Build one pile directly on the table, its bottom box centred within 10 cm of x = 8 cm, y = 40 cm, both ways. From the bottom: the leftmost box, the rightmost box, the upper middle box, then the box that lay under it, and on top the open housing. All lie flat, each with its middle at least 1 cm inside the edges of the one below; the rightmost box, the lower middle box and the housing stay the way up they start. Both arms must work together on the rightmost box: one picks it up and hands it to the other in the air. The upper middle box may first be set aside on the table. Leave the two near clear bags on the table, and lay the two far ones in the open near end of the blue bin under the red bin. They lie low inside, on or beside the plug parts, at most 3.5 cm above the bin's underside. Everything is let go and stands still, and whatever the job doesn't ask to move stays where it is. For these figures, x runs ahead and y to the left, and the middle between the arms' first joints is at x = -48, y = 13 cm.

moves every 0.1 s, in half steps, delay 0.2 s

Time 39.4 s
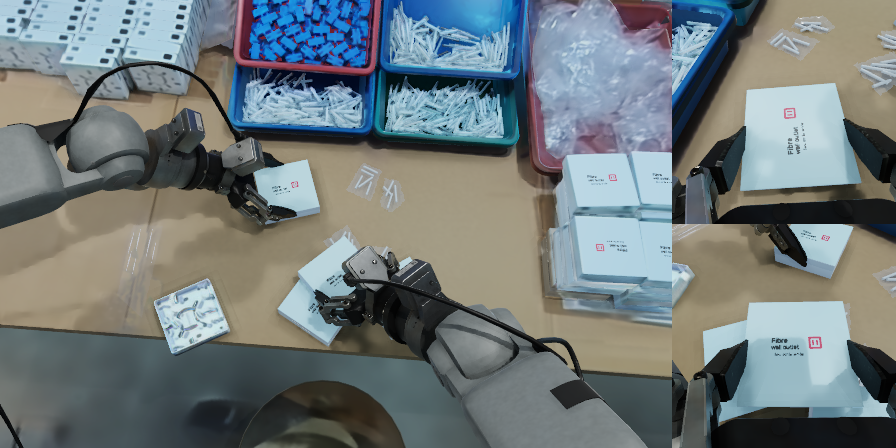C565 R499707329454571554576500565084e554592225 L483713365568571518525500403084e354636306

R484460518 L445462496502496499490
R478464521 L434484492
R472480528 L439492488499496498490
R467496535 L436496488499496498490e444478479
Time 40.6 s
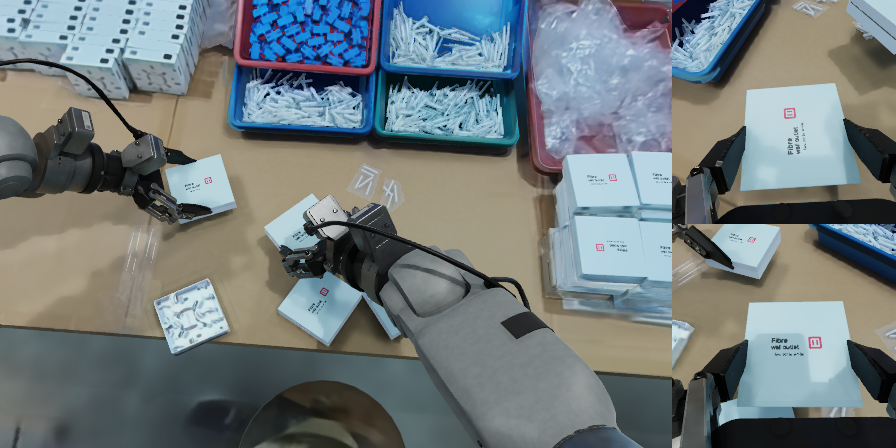C565 R486701343454570555577500564084e548590237 L449706362566571524534501406084e326628294

R465516536 L425508494500492500490
R481510524 L458506493
R484514521499502498490 L463504489
R482518525 L453504490500498500490
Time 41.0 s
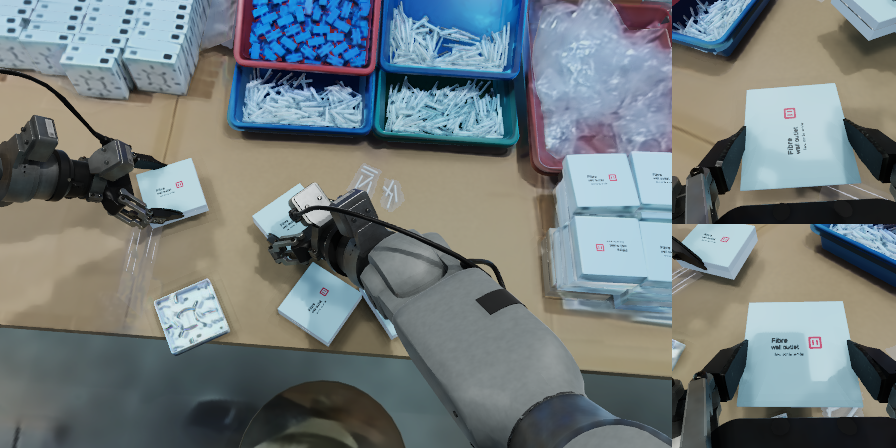C565 R482703349454570555577500564084e545593242 L438707361566571526536501407084e319627288

R476518522 L444508494
R485516520 L460504492499496498490
R490510513 L475502492
R490506510 L478504492
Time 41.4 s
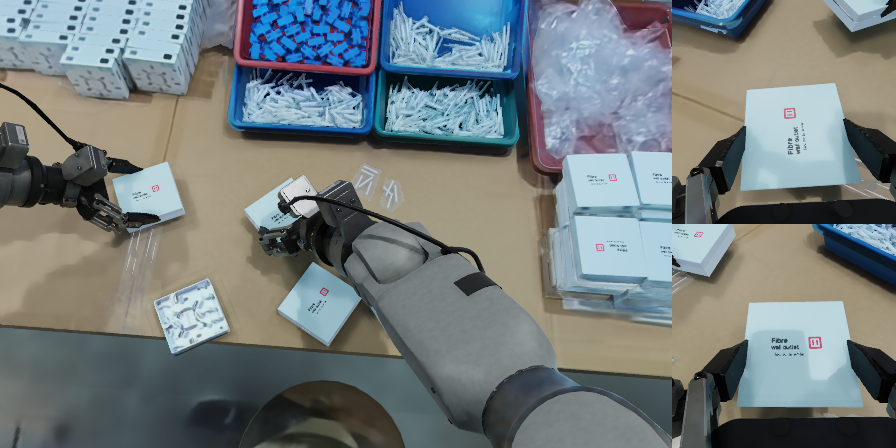C565 R478706353455571554577500563084e542595247 L429708360565571527538501408084e313626284

R493506511 L481502492
R492506509 L481502495
R494506508 L485502497500498500490
R494504508 L486502496
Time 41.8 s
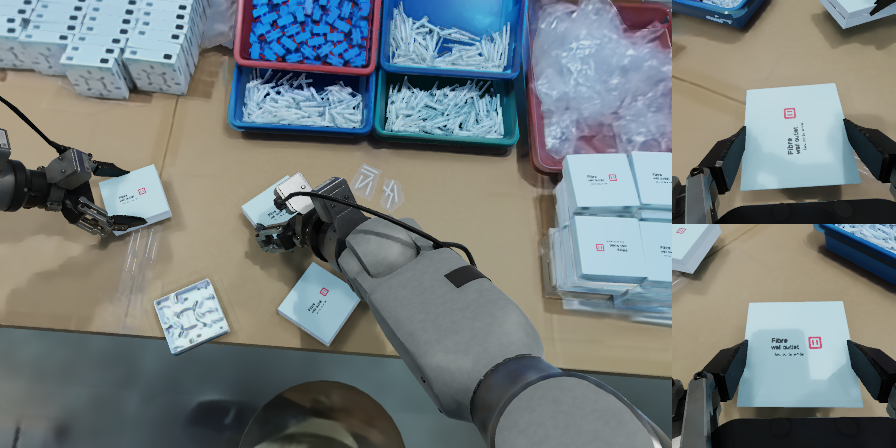C565 R477708355455571554578500563084e541597250 L424708359565571528539500408084e310625280

R494504508 L486502496
R494504508 L486502496
R495504507 L489502496
R495502504 L495500497
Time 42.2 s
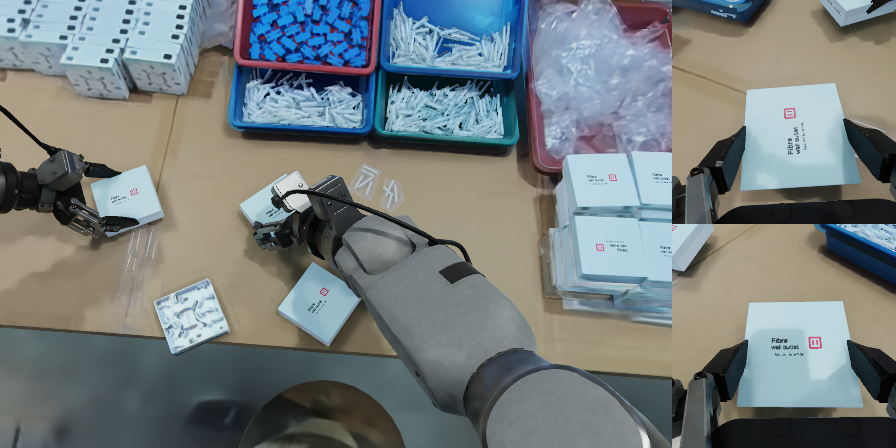C565 R476709356455571554577500563084e540598251 L421709359565571529540500408084e309625279

R497500503
hold
hold
hold
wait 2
